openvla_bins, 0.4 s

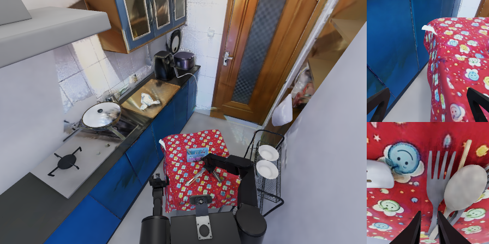R 234 423 1303, 17 82 55, 79 -45 42, 21. L -185 426 1206, -8 -38 92, 100 -7 5, 99. Camera 1253, -1 -70 -71

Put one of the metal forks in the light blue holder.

132 130 131 128 128 129 55 128 128 128 128 128 128 253
